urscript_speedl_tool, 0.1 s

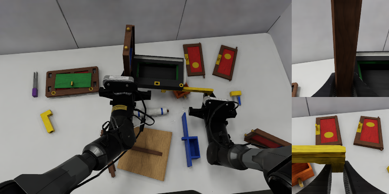R 212 678 275, 4 39 92, 100 3 -6, 14. L -51 590 305, 5 32 95, 100 4 -6, 16. Camera 760, 0 93 37, 100 -1 0

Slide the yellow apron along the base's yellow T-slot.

speedl(in_tool([-0.004, -0.032, -0.002, -0.04, 0.00, 0.00]), a=5) # right
rq_move(255) # right
speedl(in_tool([0.000, 0.000, 0.000, 0.00, 0.00, 0.00]), a=5) # left
rq_move(255) # left
